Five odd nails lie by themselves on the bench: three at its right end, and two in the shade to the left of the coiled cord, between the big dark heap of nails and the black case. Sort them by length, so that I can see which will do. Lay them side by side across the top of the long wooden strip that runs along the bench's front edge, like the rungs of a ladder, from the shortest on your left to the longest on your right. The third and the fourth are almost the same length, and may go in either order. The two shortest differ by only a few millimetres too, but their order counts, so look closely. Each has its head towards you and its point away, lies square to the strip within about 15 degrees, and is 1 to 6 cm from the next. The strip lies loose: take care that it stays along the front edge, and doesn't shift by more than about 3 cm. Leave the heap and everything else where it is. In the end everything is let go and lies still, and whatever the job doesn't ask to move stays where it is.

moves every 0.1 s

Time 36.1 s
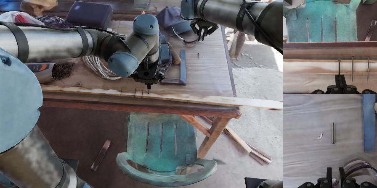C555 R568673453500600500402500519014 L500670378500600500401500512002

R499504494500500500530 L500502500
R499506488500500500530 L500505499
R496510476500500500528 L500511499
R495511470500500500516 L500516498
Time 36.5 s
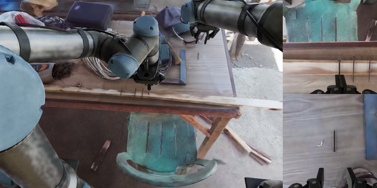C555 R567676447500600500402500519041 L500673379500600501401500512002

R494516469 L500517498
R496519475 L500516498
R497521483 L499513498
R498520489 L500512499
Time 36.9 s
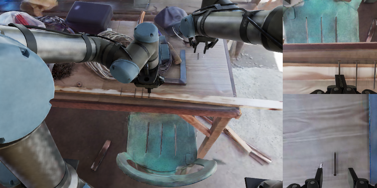C555 R566682439500600499402500519043 L500677378500600501401500512002

R499517495 L500509499
R500517496 L500509499
R500512498 L499506498
R500508498 L499504498
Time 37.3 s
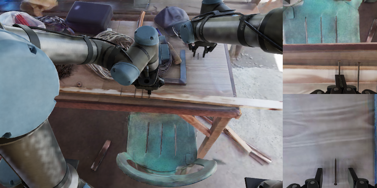C555 R566688438500600500402500519043 L500680378500600501401500512002

R500504499 L500502498
R500503499
R500502499
R500502499
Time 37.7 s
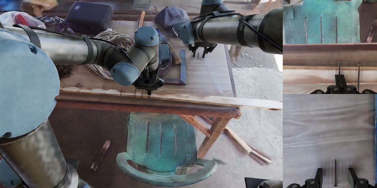C555 R566688438500600500402500519043 L500681378500600500401500512002

hold
hold
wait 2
R500500500500500500460 L500500500499500500514
R500500500500500500460 L500499500500500500512
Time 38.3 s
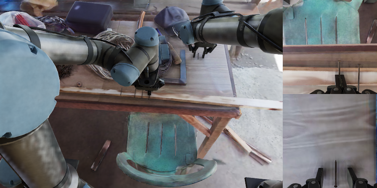C555 R566689437500600500402500519034 L500681378500600500401500512008

R500500500500500500460 L500499501500500500512
R500500500500500500473
R500500500500500500488
hold
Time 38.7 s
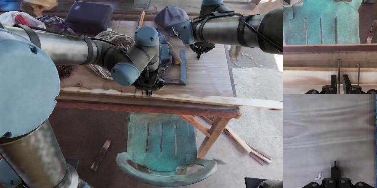C555 R566689437500600500402500519001 L500681378500600500401500512014

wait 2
R500496500 L500496500
R500491500 L500493500
R500479500 L500484500
R499469501 L500477501
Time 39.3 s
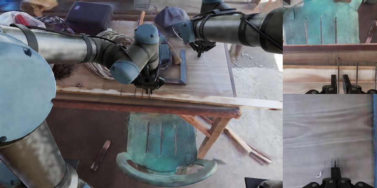C555 R566685437500600499402500519001 L500677378500600500401500511014

R499470501 L500478501
R499476501 L500484500
R500487501 L500492500
R500492501 L500496500
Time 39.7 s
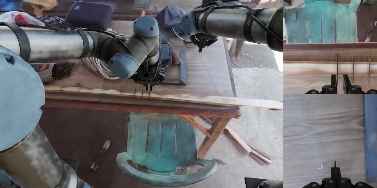C555 R566678437500600499402500519001 L500672378500600500401500511014

R500497501
R500497501
R500497501
R500497501
R500498501
hold
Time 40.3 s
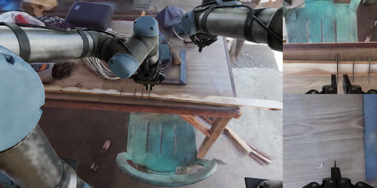C555 R565678437500600499402500519001 L500672378500600500401500512014

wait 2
R498496497500502500498 L498498500
R497492495500504500498 L496496500
R492484486500511500498 L491491501
R489480479500515500498 L487487501
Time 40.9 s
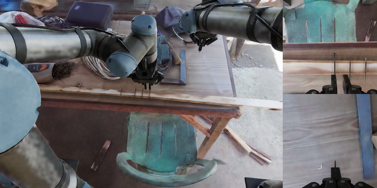C555 R564673435500600500404500528001 L498670378500600500401500512014

R482477467500524500498 L478483502
R478479460500530499498 L472482502
R473485451500539499498 L462483503
R472489448500544500498 L456484504
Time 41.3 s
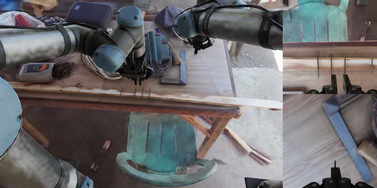C555 R556667422500600500419500558001 L489664379500600500401500512014

R472495449500547500498 L451487505
R472497451500547500498 L451489505
R473501453500547500498 L450493504
R473501454500547501498 L449494504
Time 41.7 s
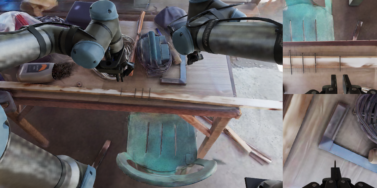C555 R545665402500600500474500597001 L468660382500600500401500512014

R471502459500547500498 L449496504
R468501461500547500498 L449496505
R463502466500547500498 L449496505
R460503469500547500498 L449495505
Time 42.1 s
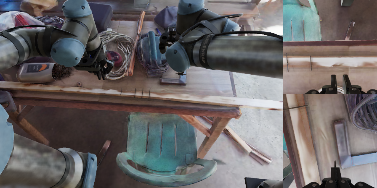C555 R532665389500600501534499594001 L449658384500600500401500512014

R455504476499547500498 L449496504
R453505480499547500498 L449496504
R448505487500547500498 L449496504
R445506491500546500498 L450496505
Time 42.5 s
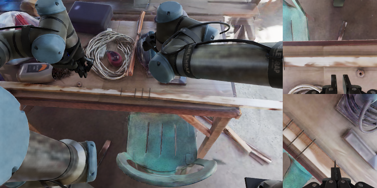C555 R514666383500600500582500558001 L431656386500600500401500512014

R441506495500546500498 L451496504
R439507496500545500498 L452496504
R440507497500539500498 L458496504
R444507497499533500498 L463496504
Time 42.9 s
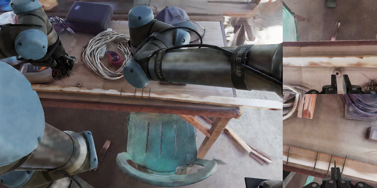C555 R492668382500600500600500507001 L414655388500600500401500512014

R453506497499523500498 L471497503
R459506497500516500498 L475498503
R471505498500507499498 L484499502
R479504498 L490499502
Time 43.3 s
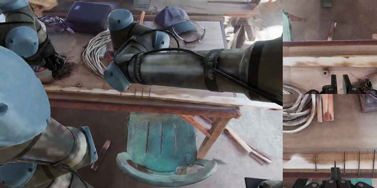C555 R478669382500600500599500488001 L406654389500600500401500512014

R491503499 L496499501
R497502499 L498499501
R500502500
hold
hold
R500502499
R500502499
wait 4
R501506500
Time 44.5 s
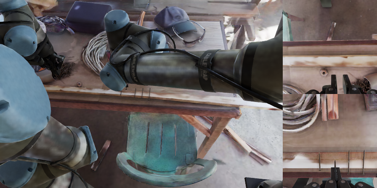C555 R477670381500600500599500488001 L405654389500600500401500512014

R501512500
R500518500
R500521500
R500520500
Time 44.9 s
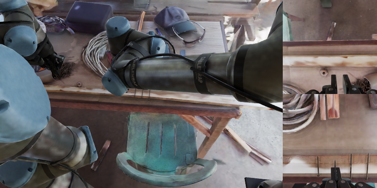C555 R477676381501600500599499488001 L405654389500600500401500512014

R500517500
R500510500
R500507500
R500503500
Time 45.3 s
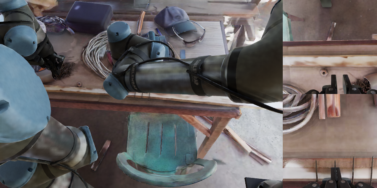C555 R477680381501600500599499488001 L405654389500600500401500512014

hold
hold
hold
R500499500500500500514
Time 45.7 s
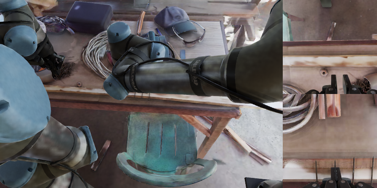C555 R477681381501600500599499488001 L405654389500600500401500512014

R500499500500500500512
R500499500500500500512
hold
hold
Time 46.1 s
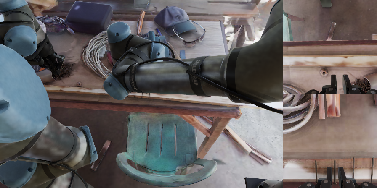C555 R477681381501600500599499488013 L405654389500600500401500512014

hold
R500492500
R500486500
R500468499
R501455498
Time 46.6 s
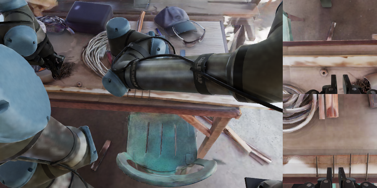C555 R477674381501600500599499488013 L405654389500600500401500512014

R505448492
R508452487
R508466487
R507479489
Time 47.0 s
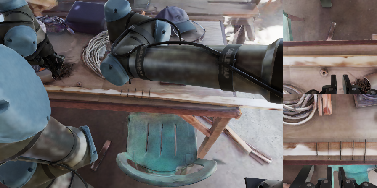C555 R479658377501600500599499488013 L405654389500600500401500512014

R504492494
R502496497
hold
hold
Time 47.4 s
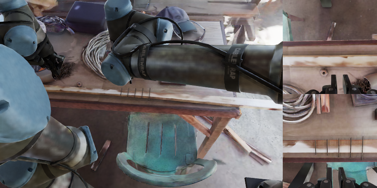C555 R480657376501600500599499488013 L405654389500600500401500512014

hold
hold
hold
hold
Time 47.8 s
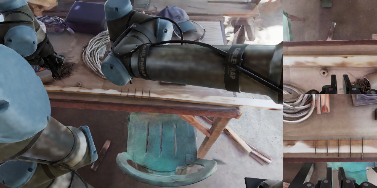C555 R480657376501600500599499488013 L405654389500600500401500512014

hold
hold
hold
hold
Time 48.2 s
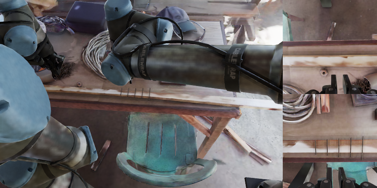C555 R480657376501600500599499488013 L405654389500600500401500512014

hold
hold
hold
hold
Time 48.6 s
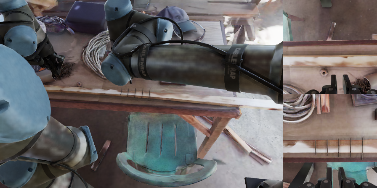C555 R480656376501600500599499488013 L405654389500600500401500512014

done
